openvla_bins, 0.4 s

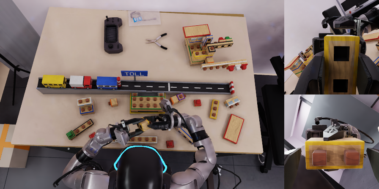R 15 110 806, -93 1 -37, -37 -12 92, 81. L 8 114 797, 96 -29 -2, 29 93 24, 31. Camera 985, 0 -34 -94

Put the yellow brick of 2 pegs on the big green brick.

122 128 126 128 128 128 254 128 128 128 128 128 128 0
